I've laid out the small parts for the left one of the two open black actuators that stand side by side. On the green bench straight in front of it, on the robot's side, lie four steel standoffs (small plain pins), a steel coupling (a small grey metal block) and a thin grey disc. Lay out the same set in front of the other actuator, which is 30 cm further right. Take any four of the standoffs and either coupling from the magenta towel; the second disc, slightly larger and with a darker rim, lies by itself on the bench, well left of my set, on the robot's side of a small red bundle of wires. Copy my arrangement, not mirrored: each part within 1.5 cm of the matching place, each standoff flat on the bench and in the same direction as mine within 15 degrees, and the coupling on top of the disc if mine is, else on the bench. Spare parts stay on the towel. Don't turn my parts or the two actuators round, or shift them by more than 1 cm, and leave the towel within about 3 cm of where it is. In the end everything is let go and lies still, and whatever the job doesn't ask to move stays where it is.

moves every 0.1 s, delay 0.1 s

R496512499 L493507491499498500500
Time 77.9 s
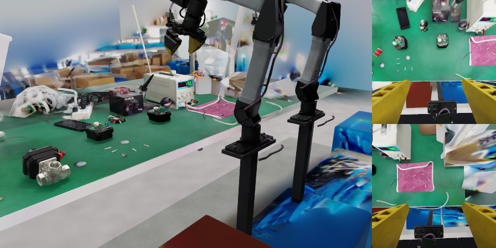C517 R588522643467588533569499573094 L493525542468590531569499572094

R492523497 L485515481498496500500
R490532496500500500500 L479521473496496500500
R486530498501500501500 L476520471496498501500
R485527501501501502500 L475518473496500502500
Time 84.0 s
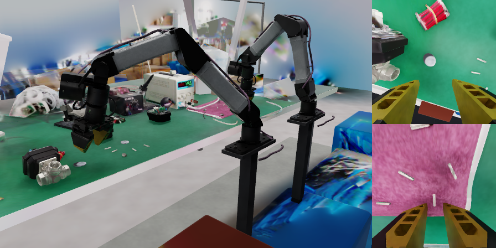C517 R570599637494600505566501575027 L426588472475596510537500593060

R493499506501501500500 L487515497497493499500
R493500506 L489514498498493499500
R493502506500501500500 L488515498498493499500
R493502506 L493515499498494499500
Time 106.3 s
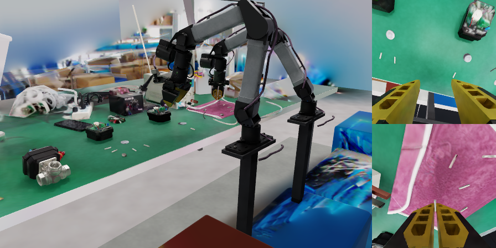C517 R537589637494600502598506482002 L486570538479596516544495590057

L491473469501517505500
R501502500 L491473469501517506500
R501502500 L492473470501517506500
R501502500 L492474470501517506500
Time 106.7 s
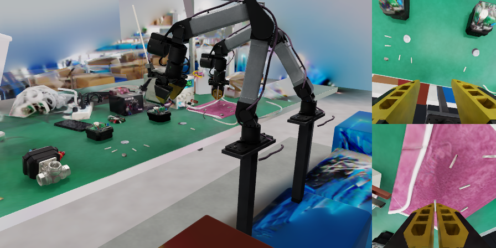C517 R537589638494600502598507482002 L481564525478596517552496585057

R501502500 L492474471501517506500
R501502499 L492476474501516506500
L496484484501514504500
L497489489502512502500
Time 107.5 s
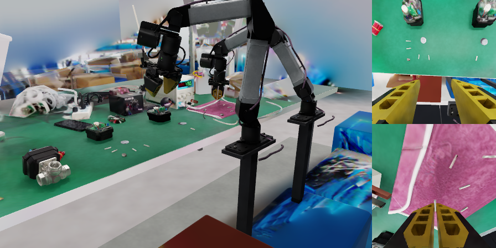C517 R537589638494600502598507482002 L476554508476595521564499577057

L497492498503505502500
L497492498503504502500
L497492498503504502500
L497492498503503503500
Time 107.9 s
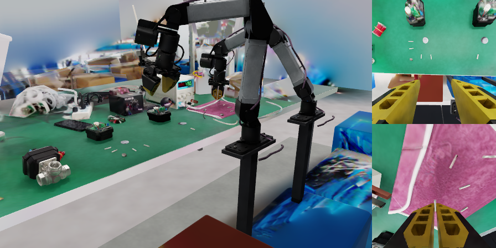C517 R537589638494600502598507482002 L475553505476595522566499575057

L497493500503503503500
L498494503503503502500
L498494504503503502500
L498495505502503502500
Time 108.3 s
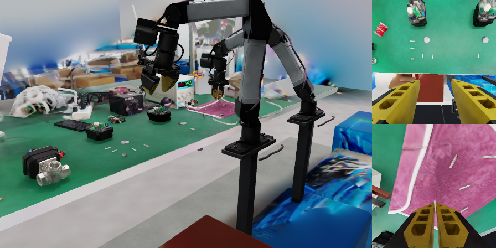C517 R537589638494600502598507482002 L475552503476594522566499575057

L499495505502502502500
L499495505502502503500
L499495505502502503500
L498495504502502503500
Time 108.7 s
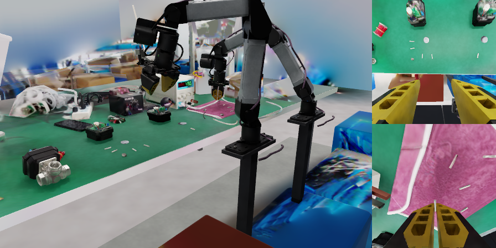C517 R537589638494600502598506482002 L475552504476594523567498574057

L498496504502501502500
L499496502
L499497501
L499497501
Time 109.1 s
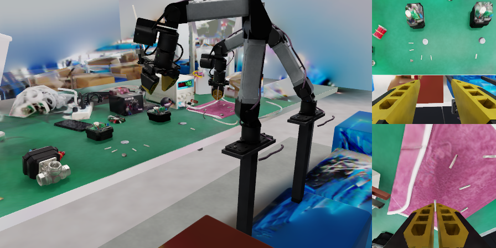C517 R537589638494600502598506482002 L474552505476594525568497574057

L499498500
L499498500
L499498500
L499498500
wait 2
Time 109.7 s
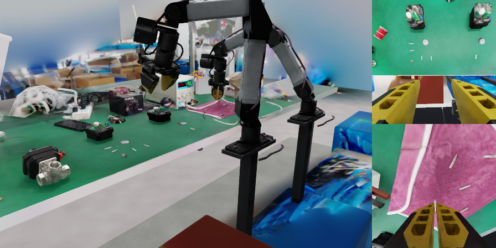C517 R537589638494600502598506482002 L474551505475593525568498574057

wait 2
R497496489501493499500
R493492478501485499500
R490491466501482499500
R487490458501481499500
R489489456501482499500
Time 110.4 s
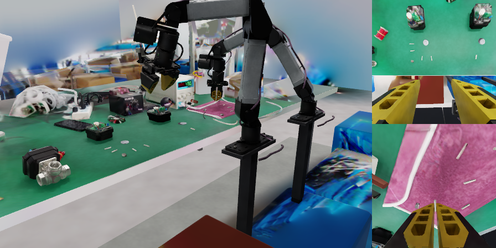C517 R535589633494600502599506491002 L474551505475593525568498574057

R490489458501484499500
R491489459501485500500
R491489459501485500500
R494489472501489500500
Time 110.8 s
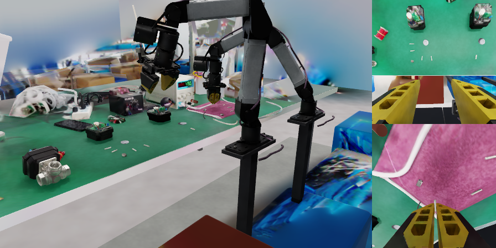C517 R530589618496600500599504509002 L474551505475593525568498574057

R494489472501489500500
R492490469501488501500
R490493463501486500500
R493495470500489500500
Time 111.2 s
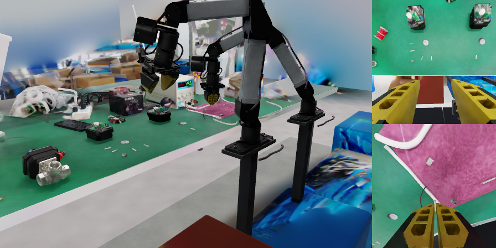C517 R527588608496600500598504521002 L474551505475593525568498574057

R493497469500489499500
R494502468500488498500
R492504462500486498500
R495503470500489498500
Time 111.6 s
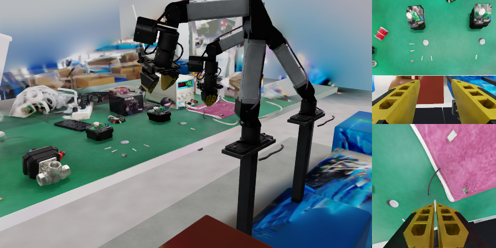C517 R523587597495600500594505533002 L474551505475593525568498574057

R494503467500488498500
R493503467500488498500
R491505463501486499500
R496504472501489499500
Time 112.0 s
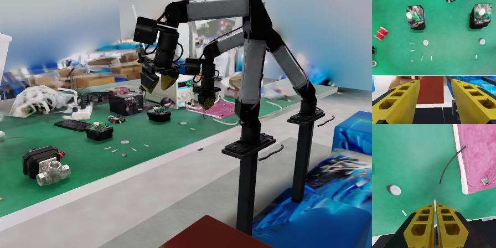C517 R519588584495600499588505546002 L474551505475593525568498574057

R497506469501488498500
R494507471501488498500
R492508470501487499500
R496507478501490498500
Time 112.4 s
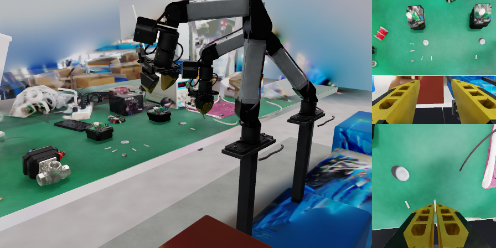C517 R516590573495600499582505557002 L474551505475593525568498574057

R500509481501488497500
R500510487501487497500
R500511489501486497500
R501510492501488497500
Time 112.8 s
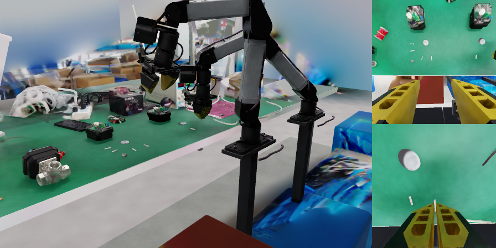C517 R514593567496600499575504566002 L474551505475593525568498574057

R502509494501487497500
R503508496501487498500
R504508498501486497500
R503508499501487497500
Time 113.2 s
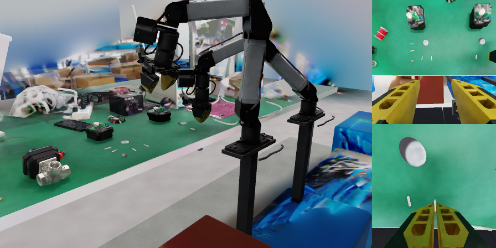C517 R514596565498600499568502574002 L474551505475593525568498574057

R503510499501488497500
R503510499501489497500
R503506499501492498500
R503503499501495499500
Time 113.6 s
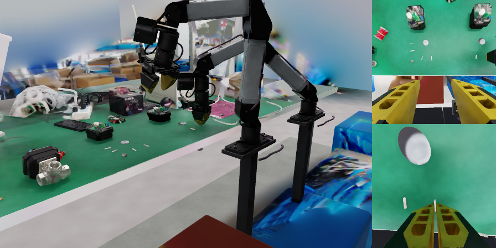C517 R514599565500600499560500580002 L474551505475593525568498574057

R502501499500496499500
R502500499
R502500499
R502500499
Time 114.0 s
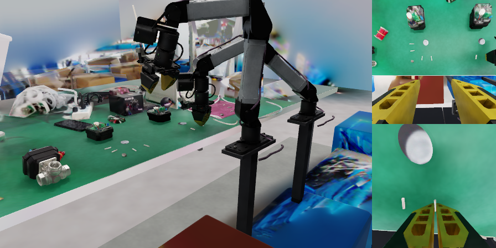C517 R514599565501600499558500581002 L474551505475593525568498574057

R502500498
R502500499
R502500499
hold
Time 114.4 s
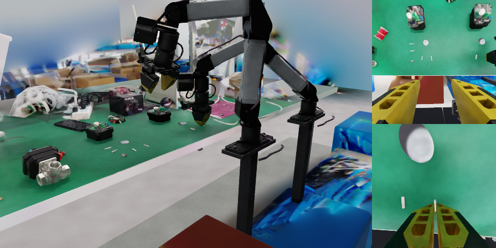C517 R514599565501600499557500582002 L474551505475593525568498574057

hold
hold
R500500499500501500523
R500500500500501500523
R500500500500501500514
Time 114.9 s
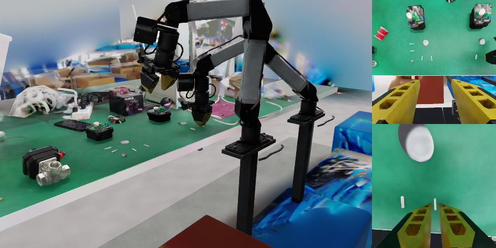C517 R515599565501600499556500583018 L474551505475593525568498574057

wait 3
R500490500500500502500
R500480500500500504500
R500470500499500506500
R500460500499500508500
R507457512497497509500
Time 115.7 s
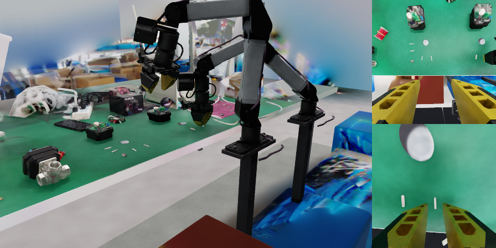C517 R515598565501600499556500583025 L474551505475593525568498574057

R513460524496493509500
R514470526496492508500
R511478533496491508500
R510484535496489509500
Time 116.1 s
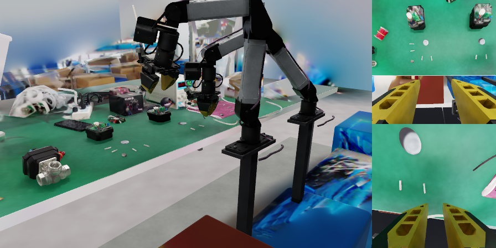C517 R521589570498600497553504585025 L474551505475593525568498574057

R515486536495487509500
R508485525496489509500
R505483525497489511500
R506484527497488512500
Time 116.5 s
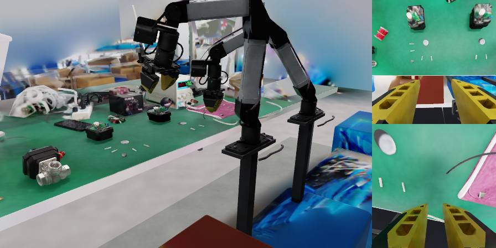C517 R527589582496600494546507588025 L474551505475593525568498574057

R514486533497487511500
R508486527498490510500
R506486528499489512500
R508488528499487513500
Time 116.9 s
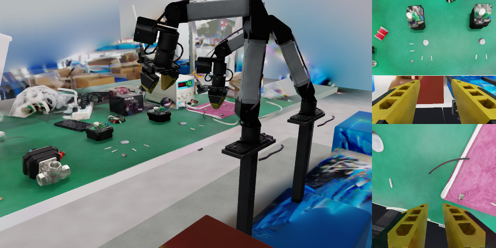C517 R532588592493599491539511591025 L474551505475593525568498574057

R515489533499486513500
R508488526499489512500
R506488528501489513500
R507490528502487515500
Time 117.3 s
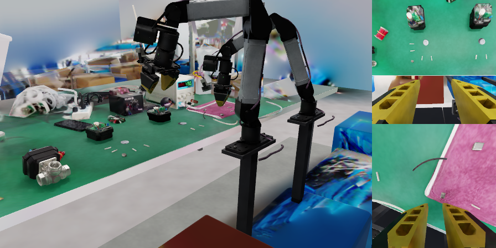C517 R537587602488599490531514594025 L474551505475593525568498574057

R514491533502485515500
R508489527502489513500
R506489528504488514500
R507491529505486515500
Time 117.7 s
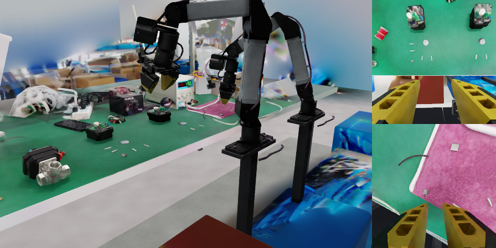C517 R543588611482598489522514597025 L474551505475593525568498574057

R513493533505484515500
R508491528505488513500
R506491528506487514500
R507492529508485514500
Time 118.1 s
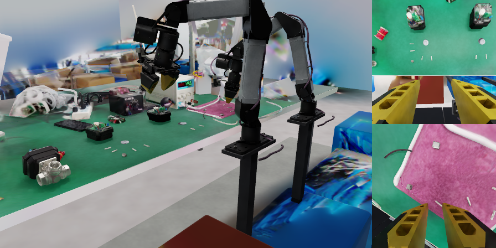C517 R548588620477597490513513598025 L474551505475593525568498574057

R512494534509484515500
R508493528507488513500
R505495526508487511500
R502496523508485510500
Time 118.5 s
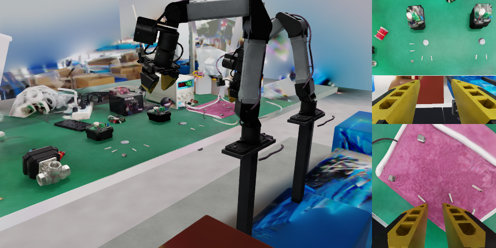C517 R553590631471595493502508600025 L474551505475593525568498574057

R504499523508485509500
R505502522506488507500
R501508512504487505500
R496513503502487503500
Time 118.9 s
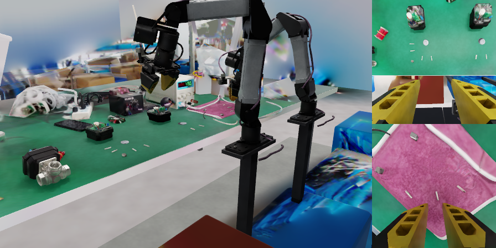C517 R555590638467594496490501600025 L474551505475593525568498574057

R493513500501487502500
R493509501501489503500
R491504502501491504500
R490501503501493504500
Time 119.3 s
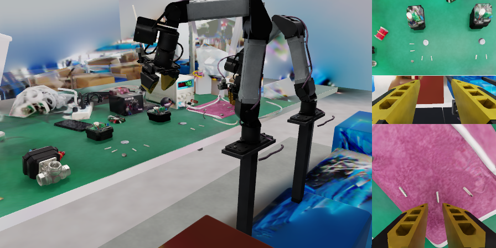C517 R556595637471595493480502598025 L474551505475593525568498574057

R488501502500494504500
R489503501500495504500
R491503500499496504500
R492500500499497504500
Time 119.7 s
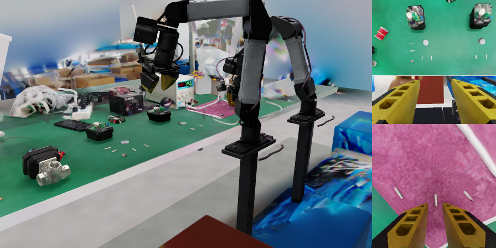C517 R555597638472596492477502597025 L474551505475593525568498574057

R492497500500497505500
R492496501500498505500
R492495500500498505500
R492495500500498505500
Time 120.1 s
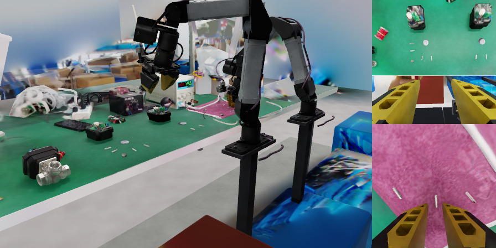C517 R555598638472596491476502597025 L474551505475593525568498574057

R493496501500498504500
R495496501500499503500
R497497501
R499498501
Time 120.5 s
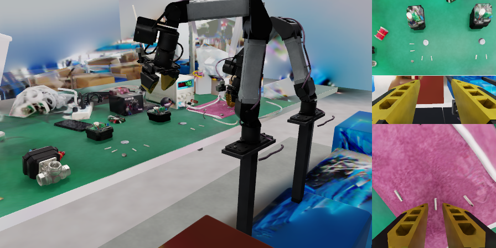C517 R553597638469595490474502597025 L474551505475593525568498574057

hold
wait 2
R501503500
R501507500499500498500
R501509500
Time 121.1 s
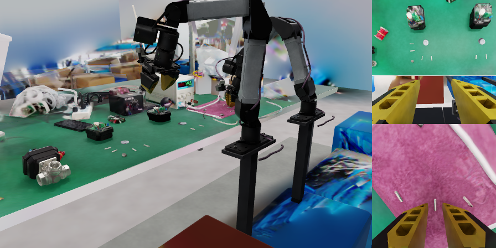C517 R553597638469594490474501597025 L474551505475593525568498574057

R501511499498500497500
R502510499498500497495
R502508499499500498495
R502505499499500498492
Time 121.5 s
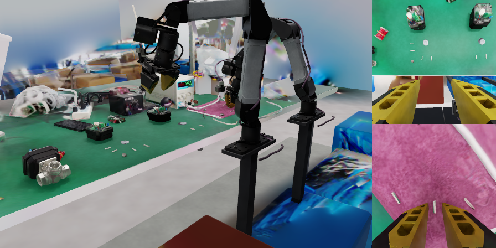C517 R553599638469595489474502596022 L474551505475593525568498574057

R503505499499500498492
R503505499499500498492
R503505499499500498494
R502505499499500498495
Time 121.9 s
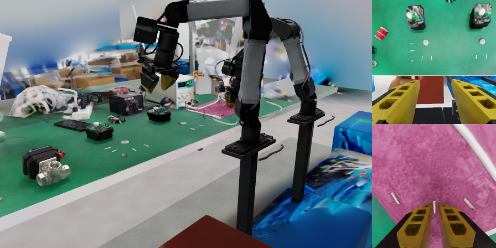C517 R553599639469595489474503596010 L474551505475593525568498574057

R503504499499500499495
R503504498499501499495
R504504497
R503504497
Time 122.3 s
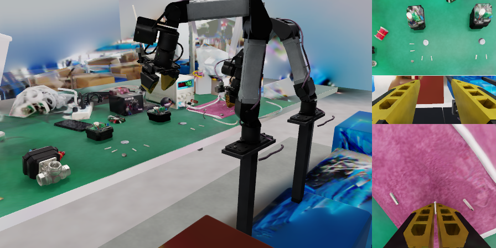C517 R552599639469595490474502596002 L474551505475593525568498574057

R503504497
R503504497499500499506
R506496498500501500500
R508488499502502502500
R512475500504503504500
R514461502507504507500
R509462506507503507500
R501468509506502507500
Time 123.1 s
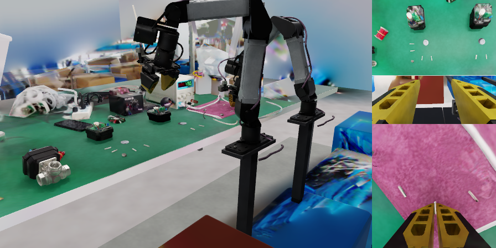C517 R556596637468594491475500597002 L474551505475593525568498574057

R498481507504501504500
R498488505502501502500
R498488505502501502500
R498488505503501502500
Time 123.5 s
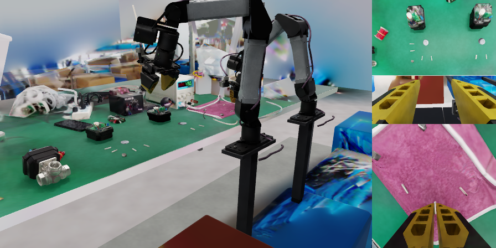C517 R557592638466594494476498597002 L474551505475593525568498574057

R497488505503501503500
R497488506503501503500
R497490505503501502500
R498494504
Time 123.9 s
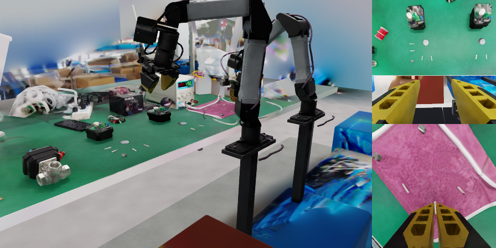C517 R557590638464593495476496597002 L474551505475593525568498574057

R498497502
R499499501
hold
hold
hold
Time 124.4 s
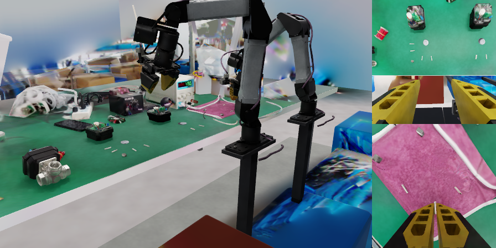C517 R556590639464593496477495597002 L474551505475593525568498574057

hold
hold
hold
R492496491501497500500
R484493482502494499500
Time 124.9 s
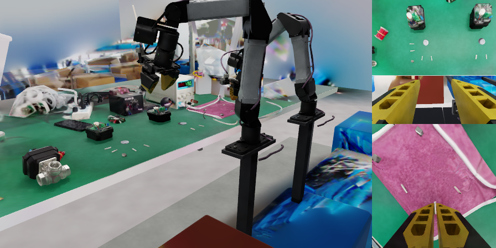C517 R556590639464593497477495597002 L474551505475593525568498574057

R476492473502493499500
R472494467500493498500
R475497468499496497500
R476500469499497497500
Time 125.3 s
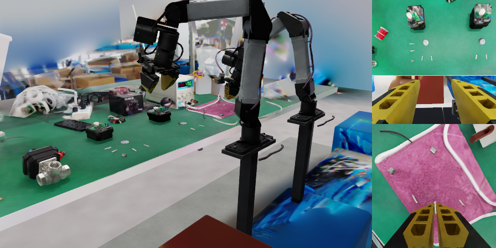C517 R549587632464593496470492595002 L474551505475593525568498574057

R476504468499498496500
R476508467498497495500
R484511477498499495500
R485514478498499494500
